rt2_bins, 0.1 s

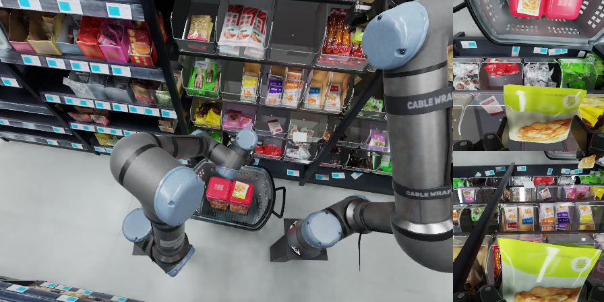R 409 -340 1348, 48 -6 -88, 14 99 1, 77. L 411 -68 766, 47 -4 -88, 11 99 1, 75. Camera -171 -4 1775, 47 2 -88, 3 -100 -1

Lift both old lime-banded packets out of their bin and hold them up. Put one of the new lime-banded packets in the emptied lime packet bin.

0 122 123 133 128 128 128 33 130 124 137 127 128 127 40
